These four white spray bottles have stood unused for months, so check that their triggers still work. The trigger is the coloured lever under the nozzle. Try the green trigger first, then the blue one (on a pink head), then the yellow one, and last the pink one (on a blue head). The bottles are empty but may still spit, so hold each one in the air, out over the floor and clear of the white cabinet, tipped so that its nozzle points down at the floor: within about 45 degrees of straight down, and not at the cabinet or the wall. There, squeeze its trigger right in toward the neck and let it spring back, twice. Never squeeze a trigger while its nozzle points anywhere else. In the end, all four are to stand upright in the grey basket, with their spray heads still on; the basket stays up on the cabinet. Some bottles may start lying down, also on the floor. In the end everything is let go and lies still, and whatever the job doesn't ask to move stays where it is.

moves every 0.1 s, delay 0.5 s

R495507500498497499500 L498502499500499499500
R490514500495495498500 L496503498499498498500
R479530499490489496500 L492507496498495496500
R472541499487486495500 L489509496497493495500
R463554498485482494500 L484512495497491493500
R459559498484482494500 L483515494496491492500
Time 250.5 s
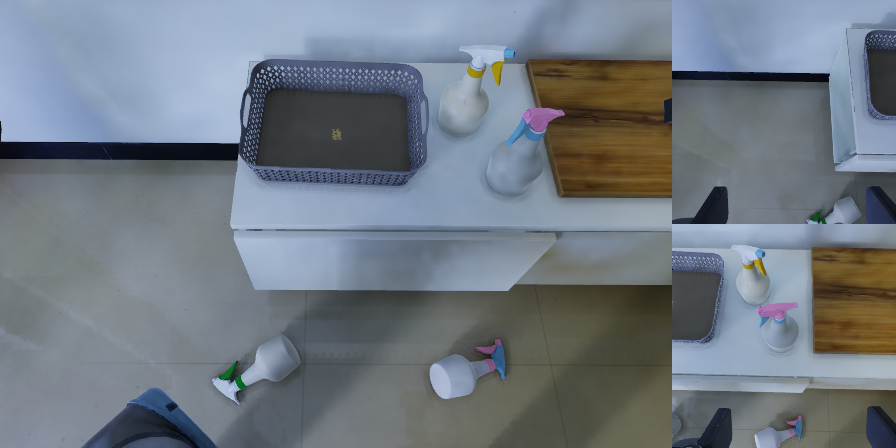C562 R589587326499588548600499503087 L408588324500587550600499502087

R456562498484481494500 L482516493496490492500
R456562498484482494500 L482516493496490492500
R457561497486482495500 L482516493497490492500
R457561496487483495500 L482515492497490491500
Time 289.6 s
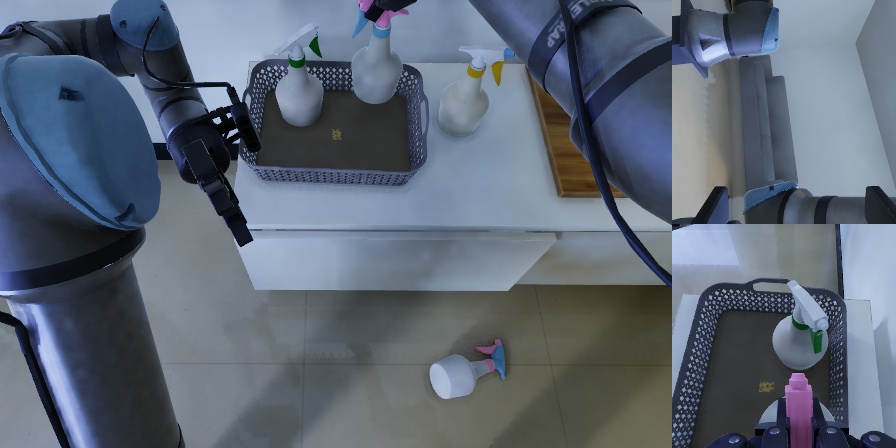C562 R514629412449586496494501600014 L471638318547495412489401500087

R500507500
R500503500
hold
hold
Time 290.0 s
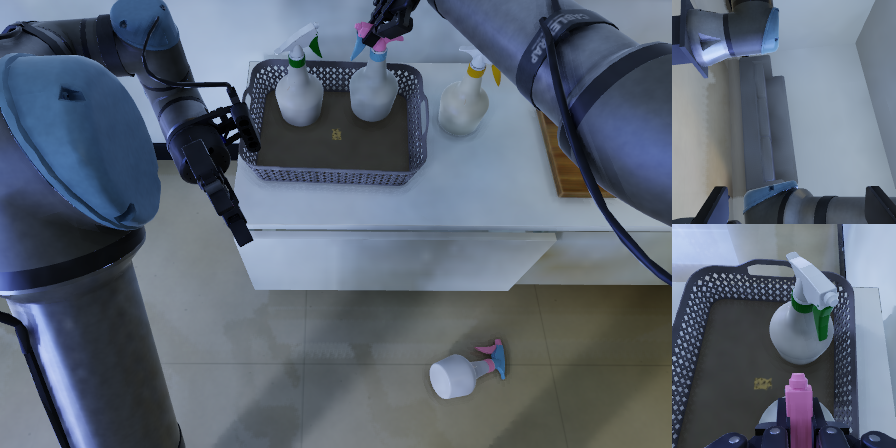C562 R514641412449586496494501600014 L471638318547495412489401500087

hold
R500499500500500500531
R500499500500500500531
R501498500500500500531
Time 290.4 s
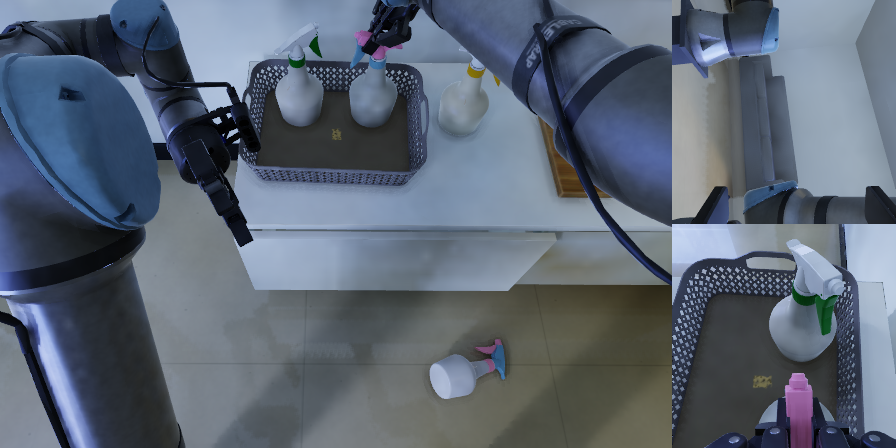C562 R514644412449586496494502600014 L471638318547495412489401500087

R501498500500500500520
R505492501500500500508
R508486501
R518473502500501499500
R525465502499501498500
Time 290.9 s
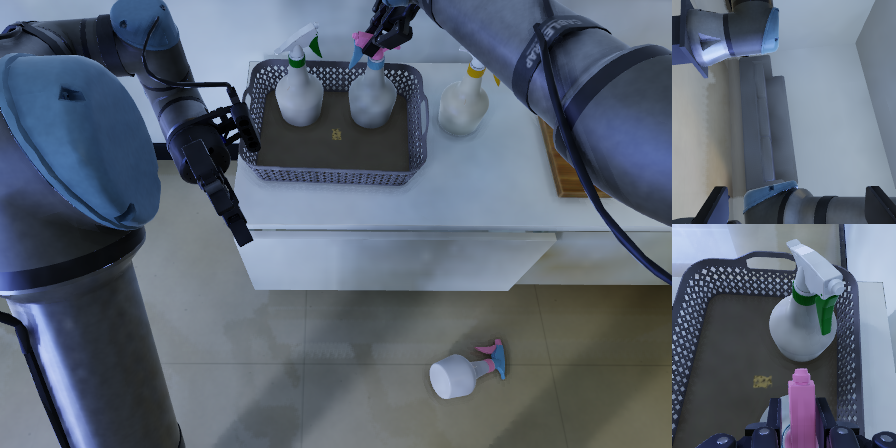C562 R514644412449586496494502600037 L471638318547495412489401500087

R540471501496507488500
R550483498493511479500
R558494496491519471500
R558495495491522470500
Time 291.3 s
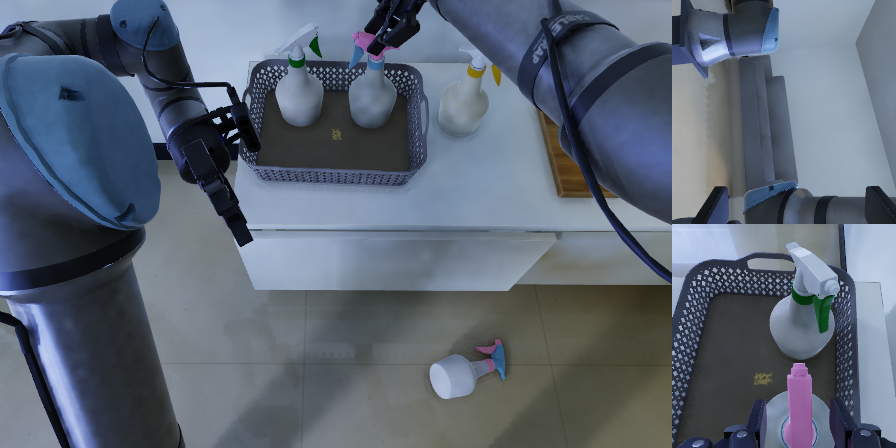C562 R517641412449586496495502600045 L471638318547495412489401500087

R558497495492525469500
R558496496493524469500
R552499497495520472500
R546499497497516475500
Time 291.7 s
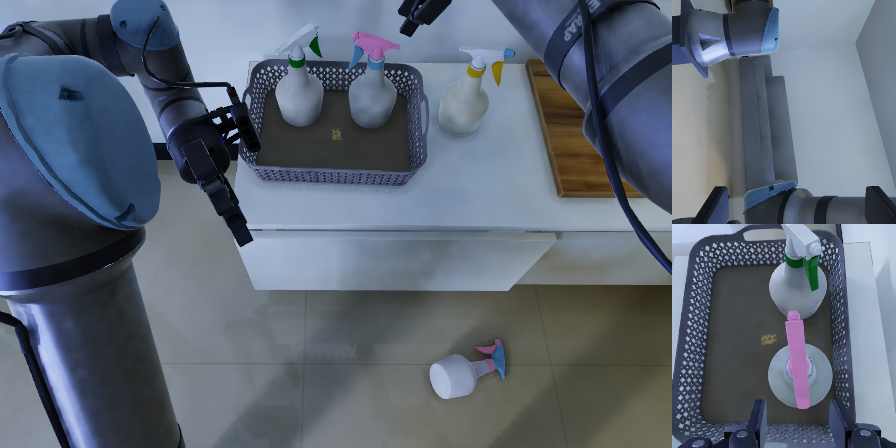C562 R534632412468595494508509599045 L471638318547495412489401500087

R533500497499511481500
R524499499499508486500
R510501500500504493500
R503501500
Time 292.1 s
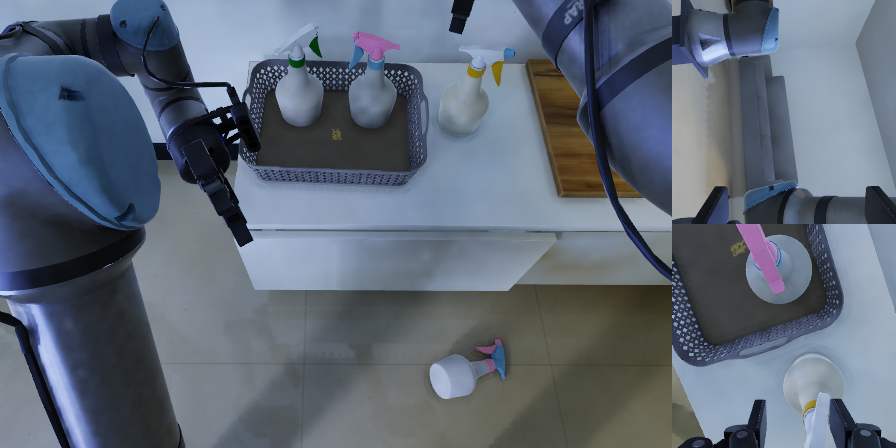C562 R556630410504599489542508591045 L471638318547495412489401500087

R499502500
hold
hold
hold
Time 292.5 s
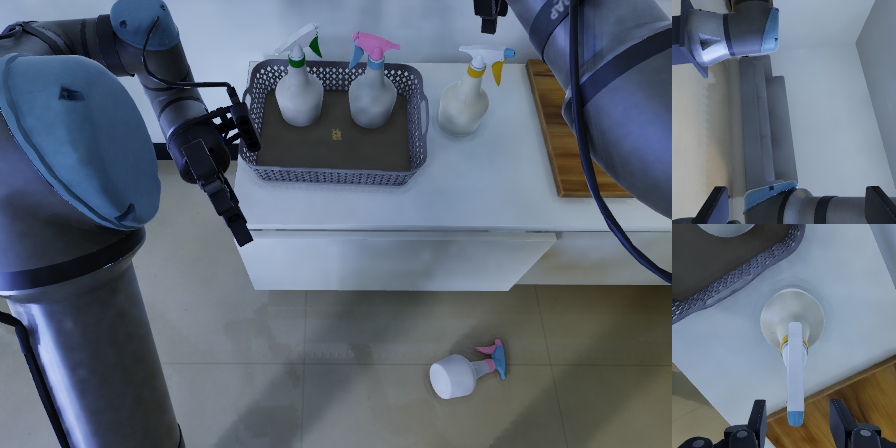C562 R565629409520597487552501585045 L471638318547495412489401500087

hold
R501508498500499500500
R502514497
R504523495500498500500
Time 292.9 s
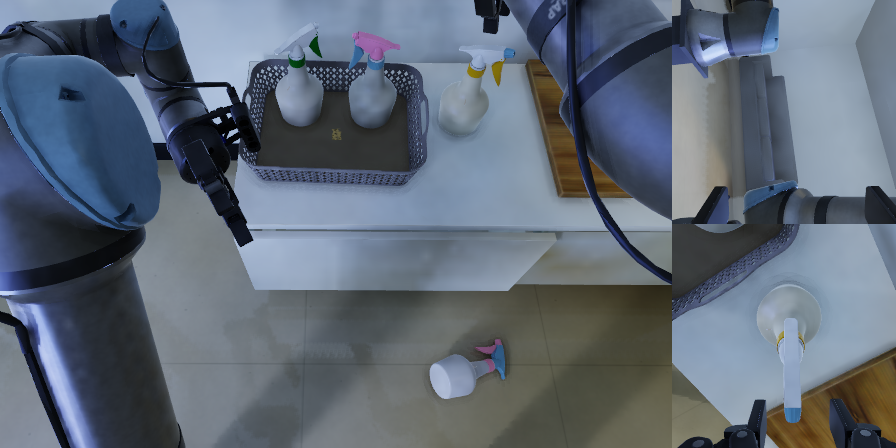C562 R566629409522597487553500585045 L471638318547495412489401500087

R505527495500498500500
R507530495
R507528496
R506520498501500500460
R505514498501500500460
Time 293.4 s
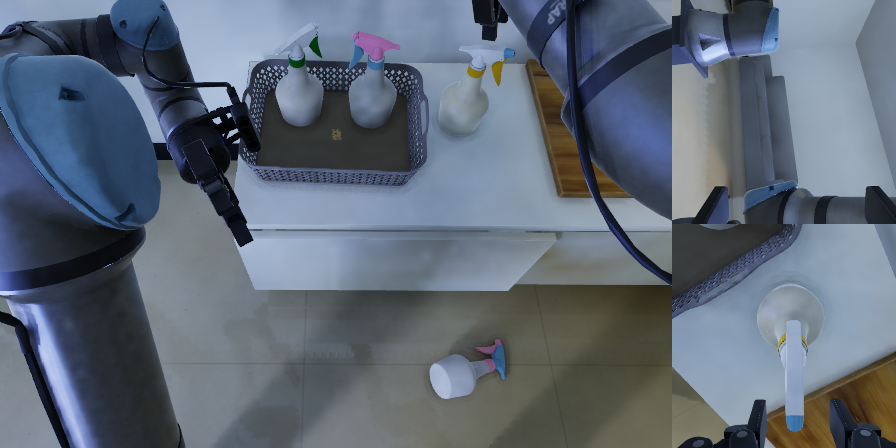C562 R566633408522597487552500585045 L471638318547495412489401500087

R503505499500500500460
R502502500500500500475
R501499501500500500488
R501500500500500500488
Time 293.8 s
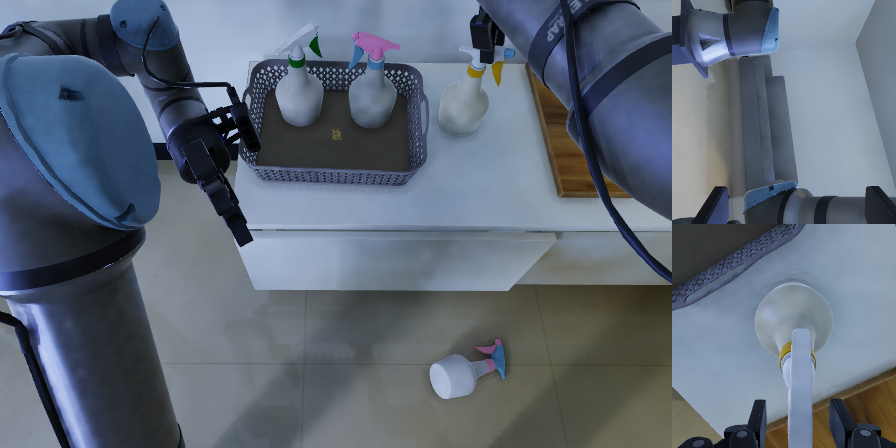C562 R568644407522597487550500586044 L471638318547495412489401500087

R501500500500500500488
hold
hold
hold
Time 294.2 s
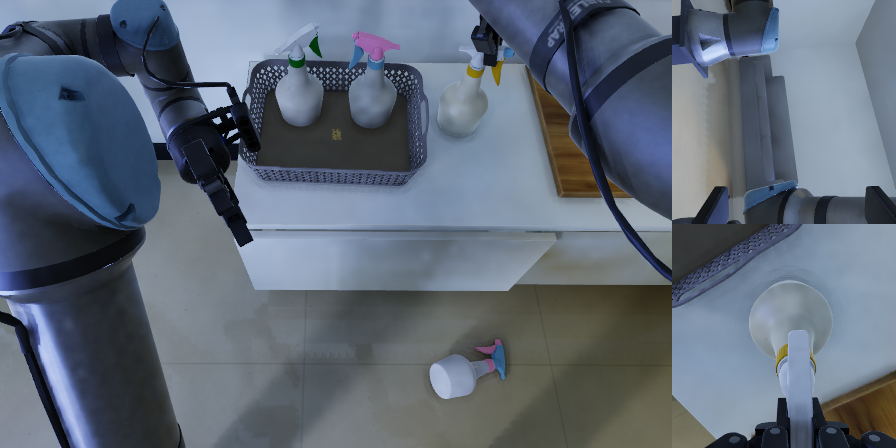C562 R568646406522597487550500586014 L471638318547495412489401500087

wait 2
R500497500
R500494500
R500483500 L500500500500501499500
R500474500 L500500501
R498455489501501503490 L500499501501502498500
R497444479501502506490 L500499501501503498500
R493444459501503511490 L500499501501504497500
R490455449502503514490 L500500501500503498500
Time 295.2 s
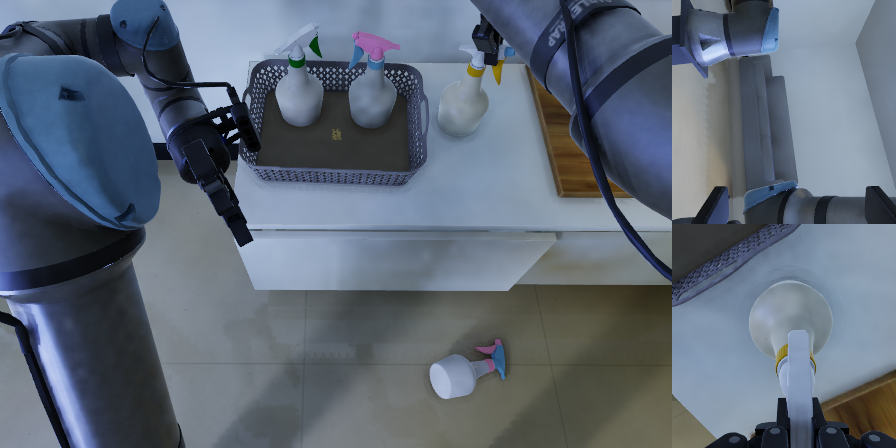C562 R569645406522597487550500586014 L471638318547495412489401500087

R484471437501502518490 L500500501500503498500
R480479437501501519490
R474489435499499520490 L500500501500503498500
R470493436499497521490
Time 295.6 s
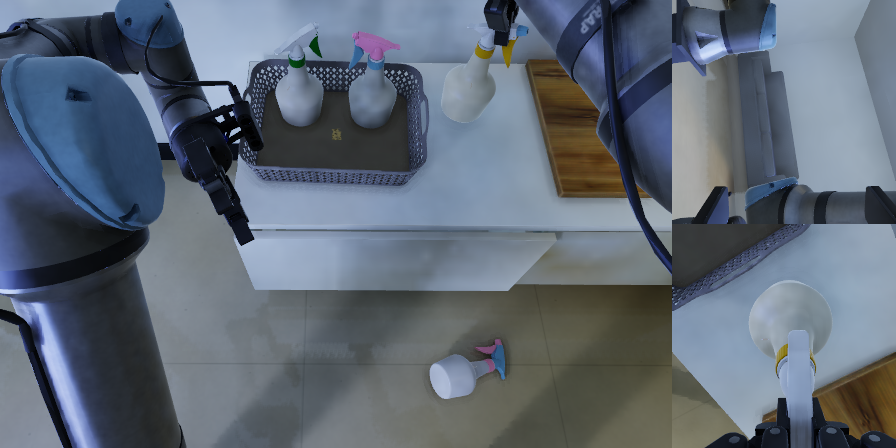C562 R568630401518598487552502586014 L471638318544494410486401499087

R465498437498494522490 L500500501500502498500
R463500437499493522490 L500499500500502498500
R462502437500491522490 L500500501501503498500
R461503437501490522490 L500500501501503498500
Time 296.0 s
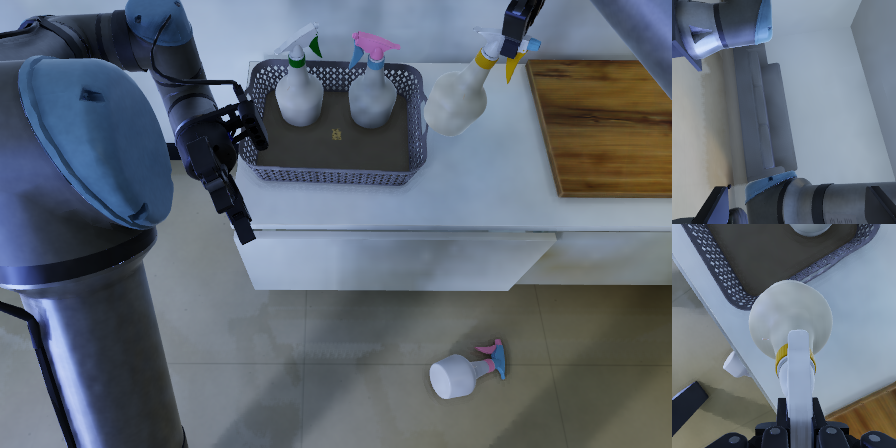C562 R561619377493599488552514585014 L471638319541493409484401500087

R460504439503487523490
R459504439504486523490 L500500501500502498500
R457506441506484524490
R454507443507484523490 L500500501500502498500
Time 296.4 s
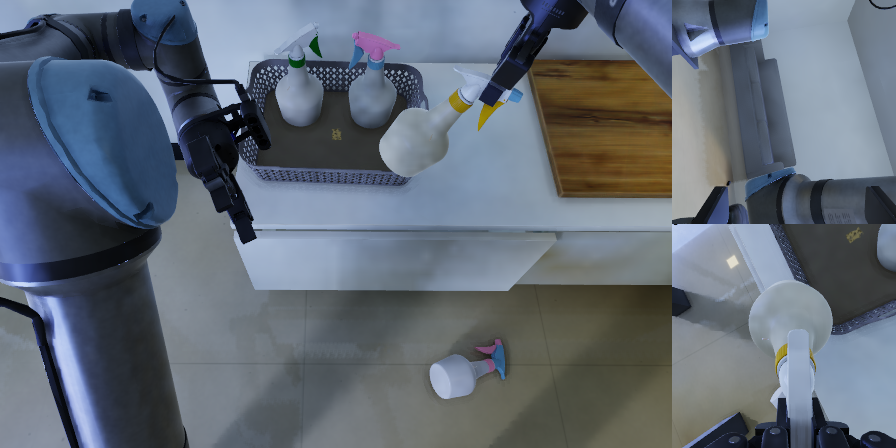C562 R549619357470594486541526587014 L471638319539493408482402500087

R449509449510482523490 L499499501500502498500
R445510453511482522490 L499499501500503497500
R442514463512483520490 L500499501500503498500
R440517471511485518490 L501500501500503498500
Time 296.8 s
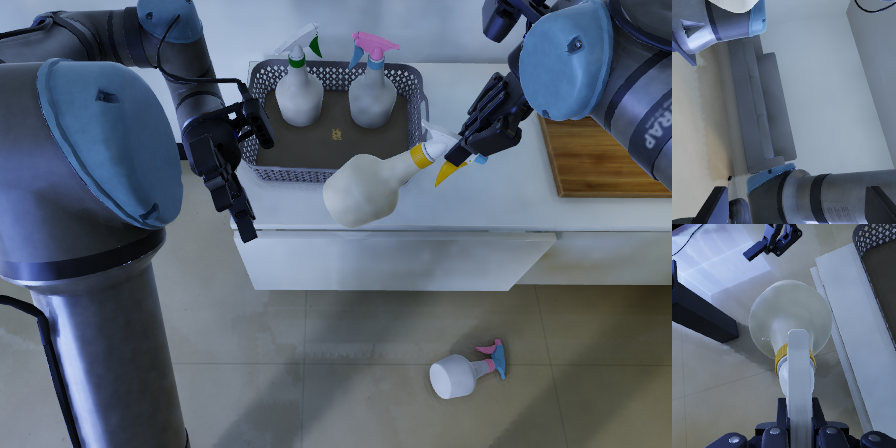C562 R533620332444581482514531594014 L471638319536493407480402500087

R440521482508488515490 L501500501500503498500
R440523488505491513490 L500500500500503498500
R447521493500495510490
R452519494498498509490 L500499500500502498500
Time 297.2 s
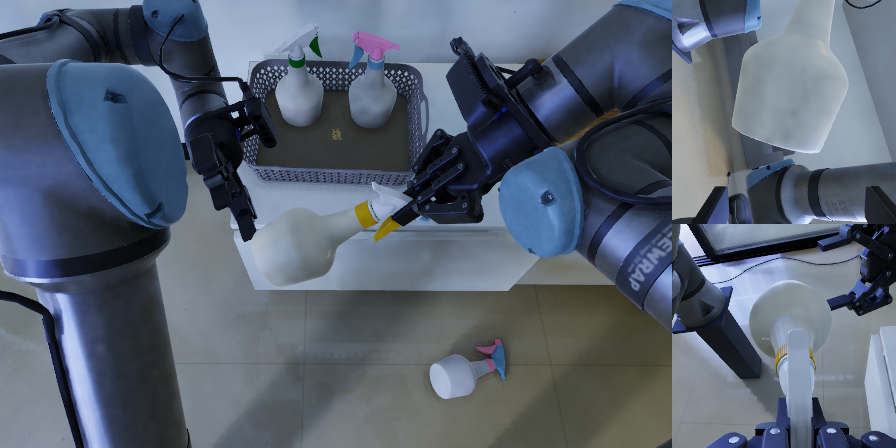C562 R516624317429567478489520597014 L471637319534492406478402501087

R467513495496500506490
R477510495496500504490
R490504497497500502490
R495502498
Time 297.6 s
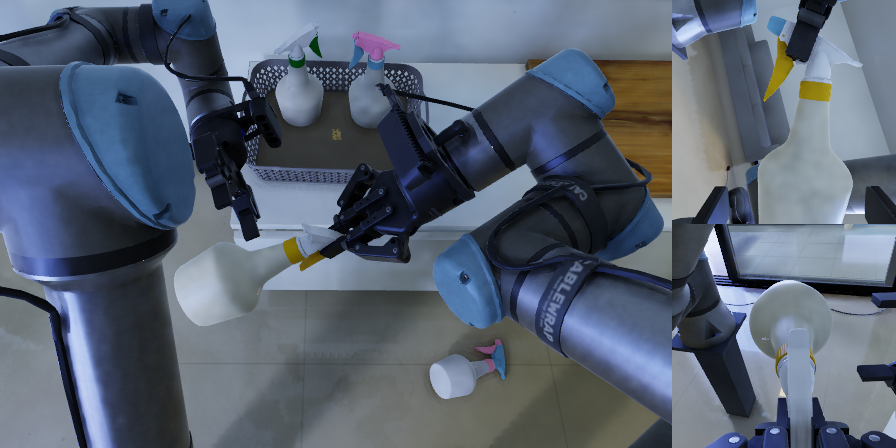C562 R494631311421555474473506596014 L471637320530491405476403501087

hold
hold
hold
L504500494
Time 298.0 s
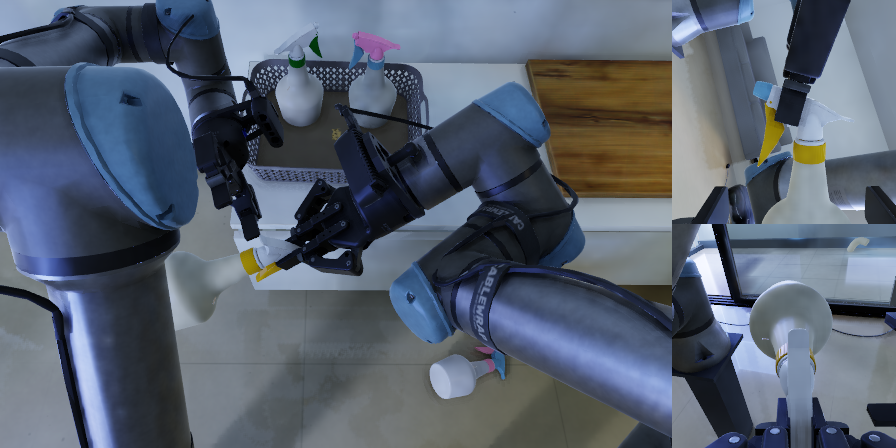C562 R483636309417548471471508596014 L471637320529491405475403502087

L508499487
L513498476501500499500
L514496469
L513496466501500499493
L511496467500500500493
L508497475501500500484
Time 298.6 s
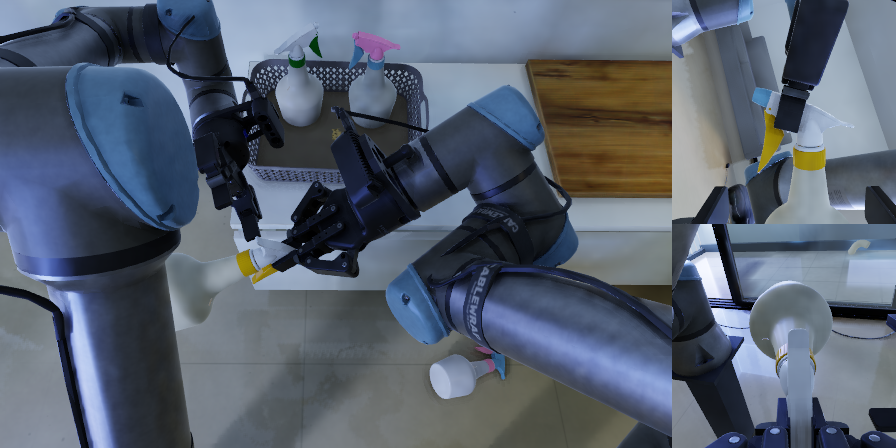C562 R482636309417548471471508595014 L472637318529490405475403502087

L506497482501500500490
L502497492501500500479
L500497497500500500488
L499496502500500500477
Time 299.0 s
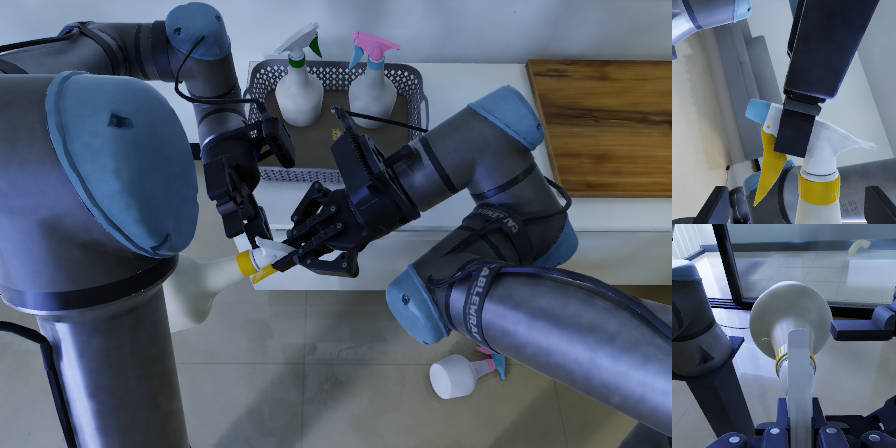C562 R482636309417548471471509595014 L476636308529491405474404501083

L498494503500500500488
L498494503500500500478
L499497502500499500488
L499498501500499500488
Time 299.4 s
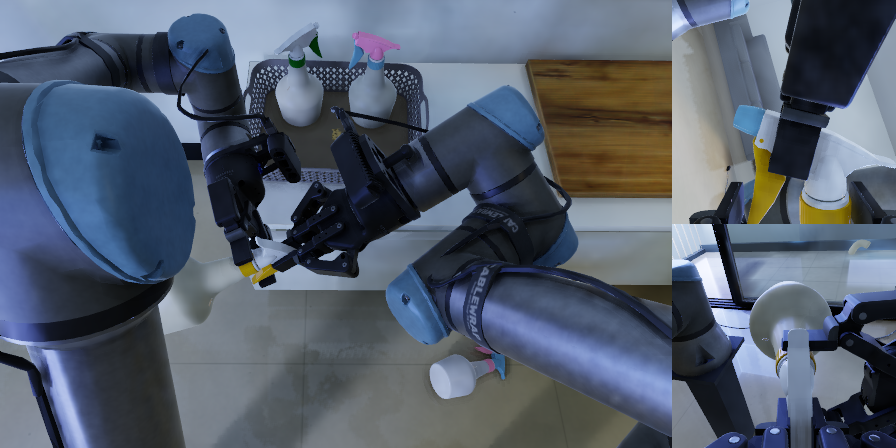C562 R482636309417548471471509595014 L478636302528491404474404501064

L500499501501499500492
L500499501501500500492
L500499501501500500492
hold
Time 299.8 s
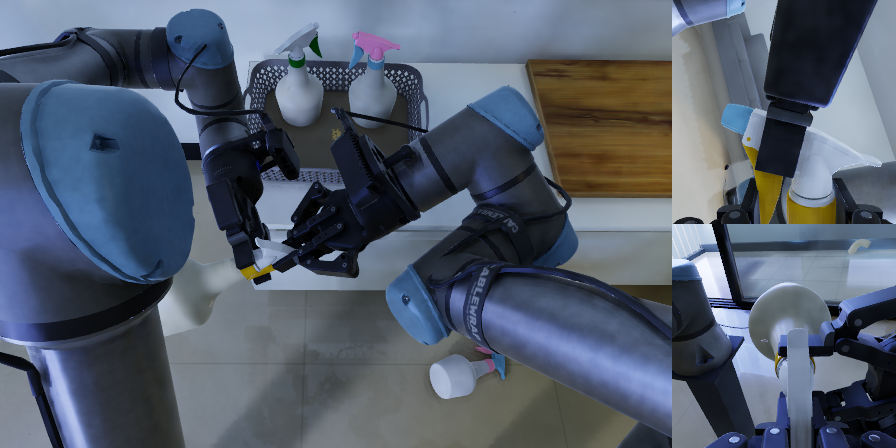C562 R482636309417548471471509595014 L477634303528491404474404501046

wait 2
L501501500500500500514
L501502500
L502504499500499500508
L502504498
L503505497500499500504
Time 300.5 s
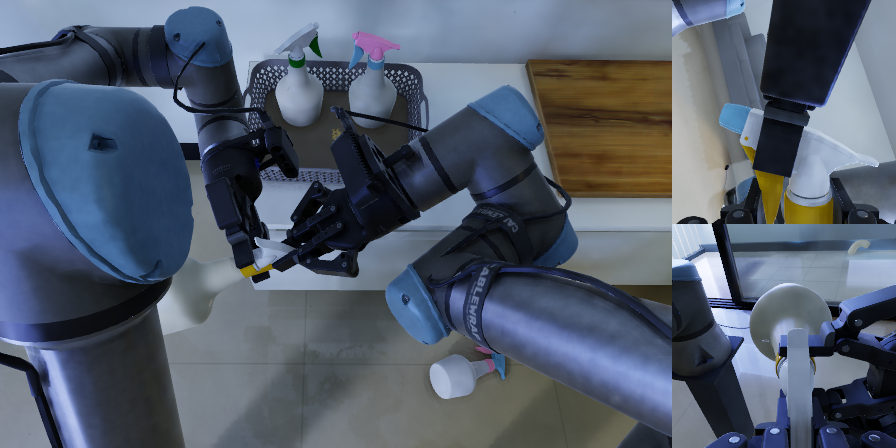C562 R482636309417548471471508595014 L477634303528491404474404501044

L503505498500500501507
L503504498500500501518
L501502498500500500510
L501502499500500500511
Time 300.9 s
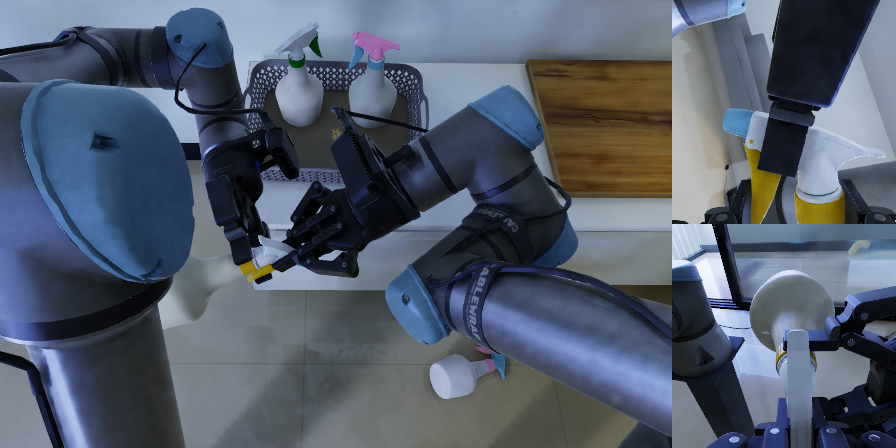C562 R482636309417548471471509595014 L477635303528491405474404501052

hold
L500498500500500500486
L499496501500500500486
L498494502500500500476
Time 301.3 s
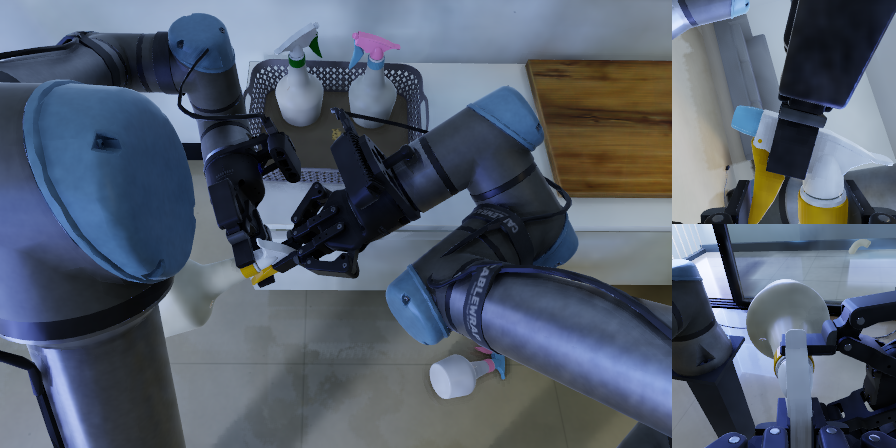C562 R482636309417548471471509595014 L478636302528491405474403501066

L498494503501500500488
L498495503501500500479
L499497502501500500488
L499498501500499500489
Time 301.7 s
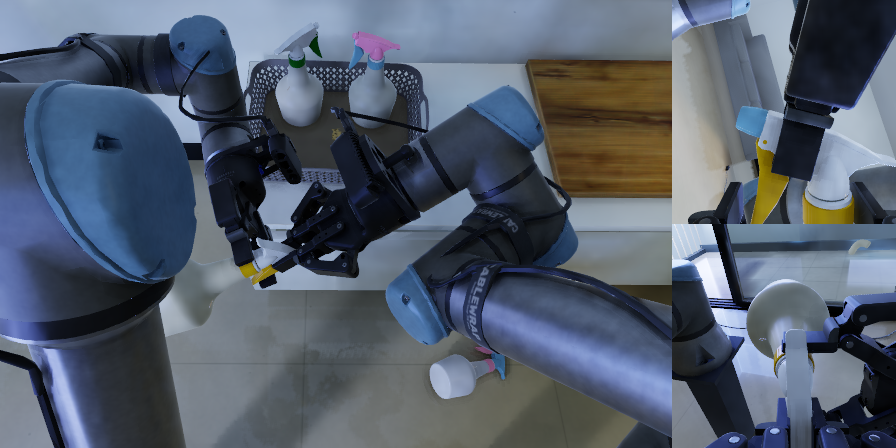C562 R482636309417548471471509595014 L478635302528491404474403502058

L500499501500499500492
L500499501500499500492
L500499500501500500492
hold
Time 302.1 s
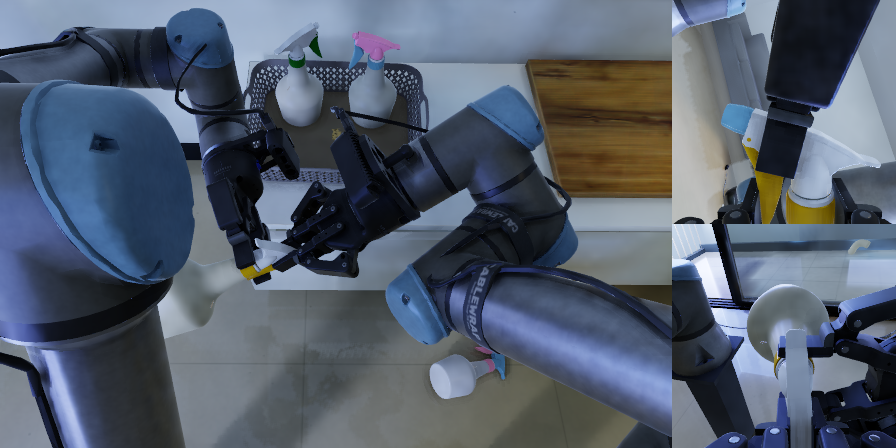C562 R482636309417548471471508595014 L477634303528491404474403501045

L500501500500500500514
L501502500
L501504499500500500508
L502504498
L502505498500500500504
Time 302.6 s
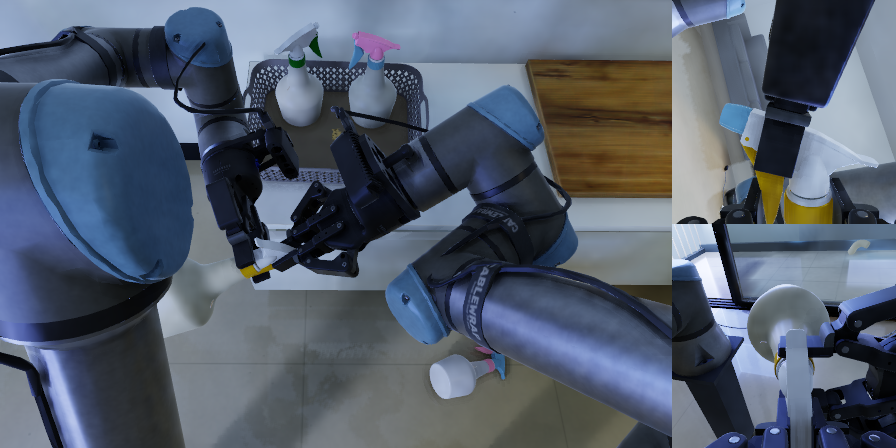C562 R482636309417548471471508595014 L477634303528491404474403501044

L503505498500500500507
L503504498500500500518
L502502498500500500510
L499503506500500500511
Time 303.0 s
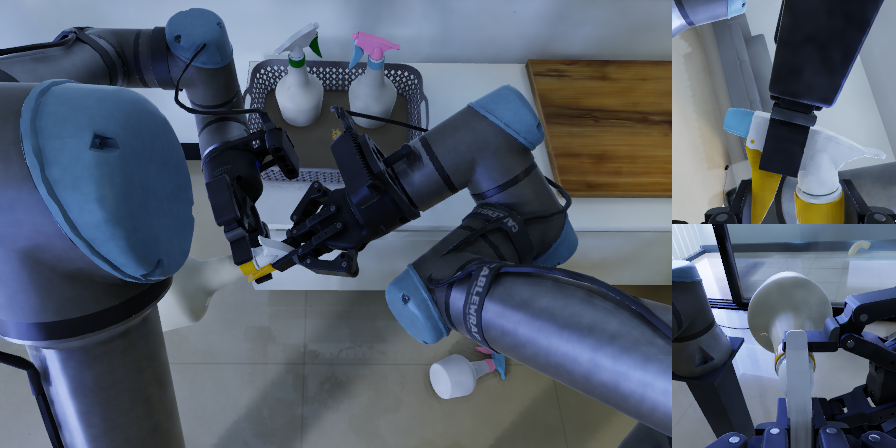C562 R482636309417548471471509595014 L477634303528491404474403501052

L496502515
R502499501499501500490 L491504534500498502500
R505497501 L488506546499497503500
R523487499491507499490 L497517544494486514500
